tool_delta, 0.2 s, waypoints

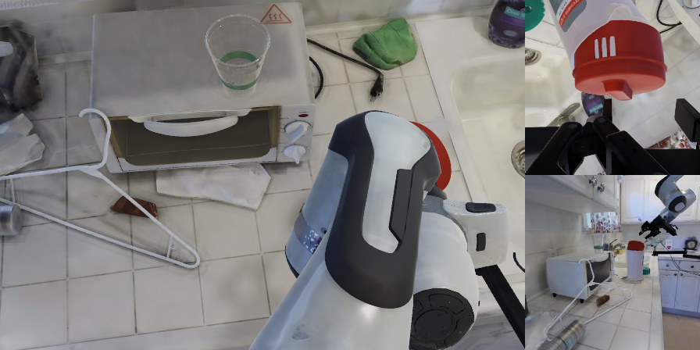R 197 774 405, 15 64 75, -77 -41 50, 62. Camera 1076, 0 89 46, 100 0 0

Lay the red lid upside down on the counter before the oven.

R488489516504497499501
